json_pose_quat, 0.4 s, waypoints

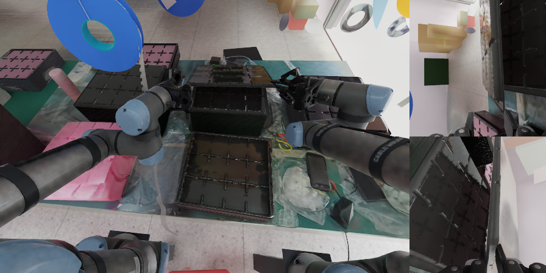R 618 -200 291, 63 68 -37, 39 13 91, 15. L 576 152 320, 90 -19 -39, -40 1 -92, 38. Camera 66 1 750, 53 9 -84, 9 -99 -4
{"right": {"position": [0.618, -0.200, 0.291], "rotation": [0.151, 0.377, 0.738, 0.539], "gripper": 0.015}, "left": {"position": [0.576, 0.152, 0.320], "rotation": [0.333, -0.550, 0.627, -0.440], "gripper": 0.038}}

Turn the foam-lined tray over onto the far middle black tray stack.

{"right": {"position": [0.618, -0.201, 0.292], "rotation": [0.152, 0.376, 0.738, 0.540], "gripper": 0.000}, "left": {"position": [0.564, 0.155, 0.329]}}
